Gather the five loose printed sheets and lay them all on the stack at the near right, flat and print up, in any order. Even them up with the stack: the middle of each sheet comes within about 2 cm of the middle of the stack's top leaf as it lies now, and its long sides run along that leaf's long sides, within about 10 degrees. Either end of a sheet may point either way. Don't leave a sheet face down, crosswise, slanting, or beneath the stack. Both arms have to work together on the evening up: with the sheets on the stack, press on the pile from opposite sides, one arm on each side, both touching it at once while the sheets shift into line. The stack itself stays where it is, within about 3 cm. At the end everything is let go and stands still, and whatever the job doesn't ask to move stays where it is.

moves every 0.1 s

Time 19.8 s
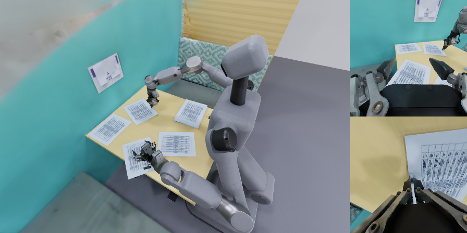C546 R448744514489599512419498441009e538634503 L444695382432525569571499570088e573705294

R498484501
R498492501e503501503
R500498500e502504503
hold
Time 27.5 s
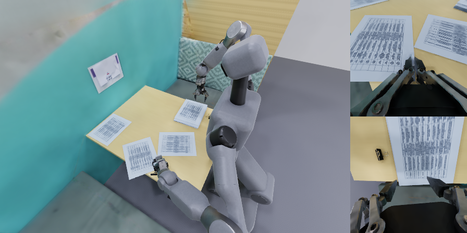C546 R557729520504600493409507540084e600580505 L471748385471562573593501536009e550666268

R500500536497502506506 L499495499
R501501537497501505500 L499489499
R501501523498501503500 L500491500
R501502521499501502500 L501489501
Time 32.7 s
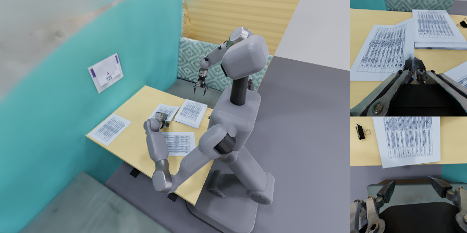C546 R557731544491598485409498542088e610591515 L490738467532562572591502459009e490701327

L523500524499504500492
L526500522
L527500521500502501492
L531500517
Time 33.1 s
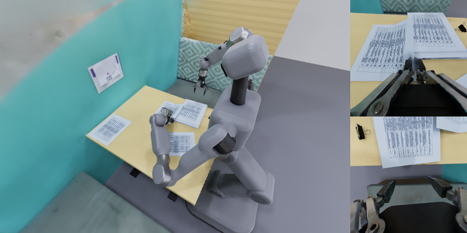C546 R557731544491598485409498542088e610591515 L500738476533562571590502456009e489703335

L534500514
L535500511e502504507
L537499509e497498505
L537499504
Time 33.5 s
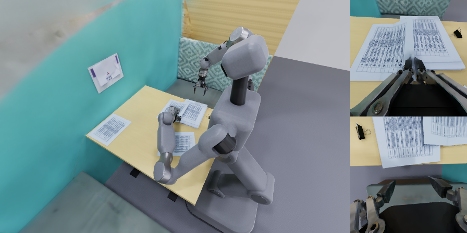C546 R557731544491598485409498542088e610591515 L514738480534562571590501456009e489703338

L536499501
L535501497500500501492
L536501496
L537500492500500500492e486482501
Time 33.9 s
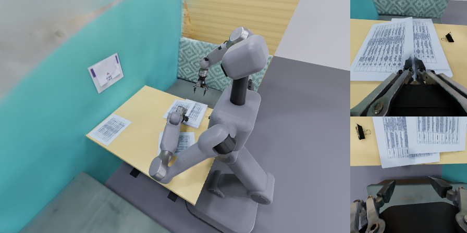C546 R557731544491598485409498542088e610591515 L528738480533562572591501458009e484697338

L536499491500499500492e488484502
L535501489
L535502489
L524502493e495494503
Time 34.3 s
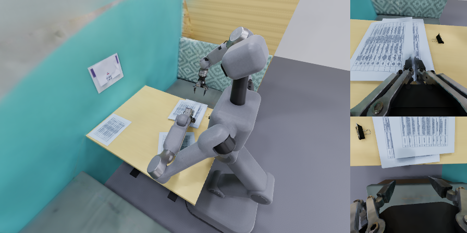C546 R557731544491598485409498542088e610591515 L540739476532562572591501459009e482695338

L520502493e493491504
L515502494500500501492
L517503493
L515502495e495493504
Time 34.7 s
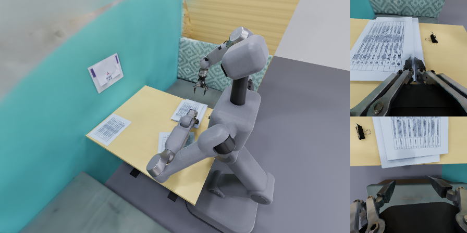C546 R557731544491598485409498542088e610591515 L546740473531562572591501459009e481693339

L511502497e490487506
L507500497
L507500497
L508499498e492488507
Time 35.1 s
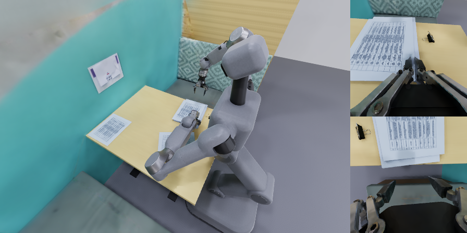C546 R557731544491598485409498542088e610591515 L549740472532562572591501459009e478690340

L508501497e489484509
L507500497
L507500498
L505499500e495492506
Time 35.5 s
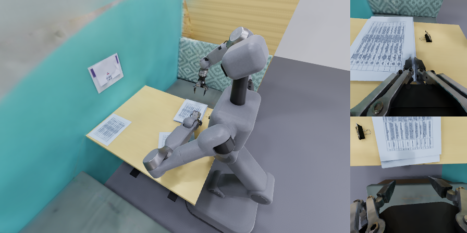C546 R557731544491598485409498542088e610591515 L551741471532562572591501459009e476687342

L502499500e494491505
hold
hold
hold
hold
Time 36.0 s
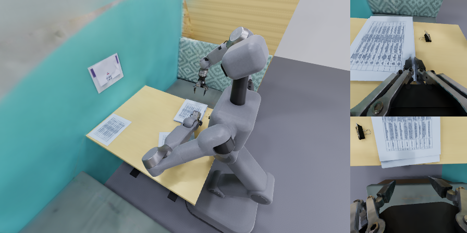C546 R557731544491598485409498542088e610591515 L552741471532562571591501459009e475685343

R498498494500496500500 L501499501501499500516
R495496487500492500500 L501500501501499500516
R489493479501488500493 L496496498500500500514e490480504
R486491475501486500493 L489491497500500500505e485470503
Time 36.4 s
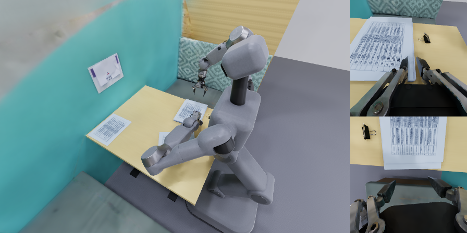C546 R555730539494599485405499530085e609589514 L551739471532562572591501459023e473681343

R484490469501484500488 L477487497
R483491467502482500491 L473487494
R483492465501481501488e496493494 L468487494500500503500e491468486
R483493465501482501492e497495496 L465486495500500504500e491464487
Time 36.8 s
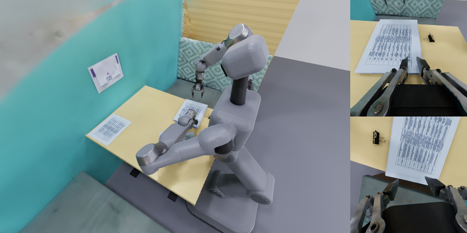C546 R550727526498599486400499506072e606586511 L541734468531562572591502458024e469670339

R483494465501482501489 L463489494500500505500
R483494465501481500492 L462491493500499504500
R484495464501482500489 L461493493500499504500
R485497464501482500492 L461494494500499505500e499474484
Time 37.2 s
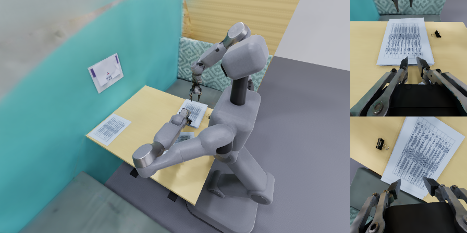C546 R543725513501599488402498481060e601584509 L527730465528564571590507458024e469660331

R486498464501481500489e489498498 L461495494500499505500e500474486
R486498464501481500492e488500499 L461496493500500504500
R485498464501482501489 L459496493500500504500
R485499464501482501492 L458496494500499504500
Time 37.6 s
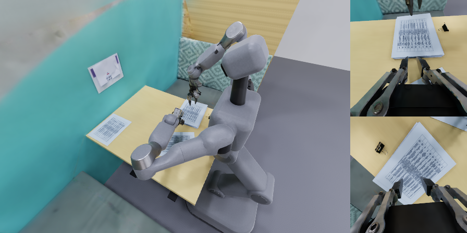C546 R538724500503600491410498456048e596583508 L513728462526566571589512456024e469652325

R485500464501482501489 L459497494500499504500
R486501465501481501492 L460498493500499504500
R486502465501481500489 L459498493500498505500
R487502464501482500492 L459498493500498505500
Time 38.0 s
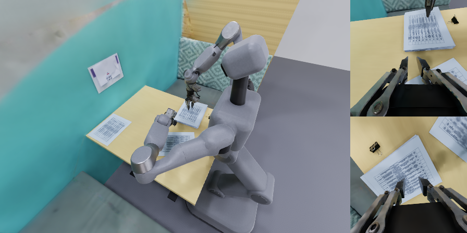C546 R532725486503600493424498435036e587582505 L499727459522567571589517457024e471648320

R486503464501481501493e476503496 L461498493500499504500
R486503464501481501500e476505496 L460499493500499504500
R487504463500482501500 L459499493500499504505
R487505464500482501500 L459499492500499504505
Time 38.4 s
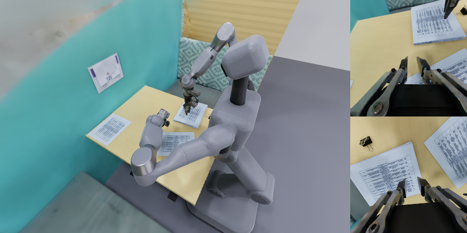C546 R526726473503600496443498418031e577583502 L485726456519568571587521456026e472645317

R487507465500481501500 L458499492500499504500
R487507465501481501500 L459500492500499504500e503504493
R487508465500482500500 L459500492500498504500e503506494
R486509465500482501500e470513494 L460500493501498503500
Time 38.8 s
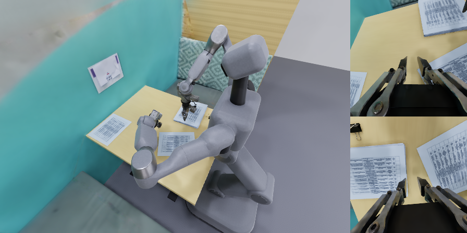C546 R521729460502600498467498406031e565584497 L470726453516569571586525456028e473645315

R487510469500483501500e474517499 L463501493500499504500
R490510472500486501500 L467501493500499503500
R492509478500489501500 L473500495500499502500
R496505487500493500500e490513505 L483501497
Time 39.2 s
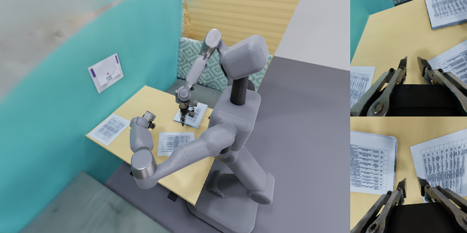C546 R517732451501600499485499401031e557589496 L459726451513570571586528456028e473645315

R497505490499495500500e493516510 L486501498500499502500
R496506488499495500500 L488501498
R497506489499495500500 L486501497
R497505491500495500500e493513506 L488501498500499502500
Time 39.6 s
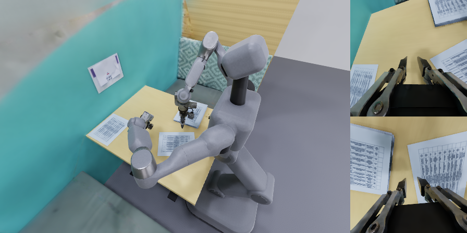C546 R515734448501600499492499400031e554594497 L455726450512570571585529456028e473645315

R498504493500496500500e495515509 L489501498
R498504491499496500500 L491500498
R498504492499496500500 L490500498
R498504493500496500500 L490501498e500505499
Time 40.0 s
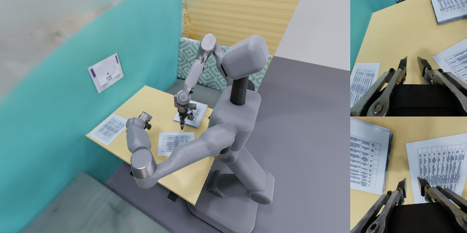C546 R514735445500600498497498400031e552598499 L452726449511570571585530457028e473645315

R499502495e497511507 L493501499e501505499
R500501497e500510508 L496501500
R500501497 L497501499
L497501499
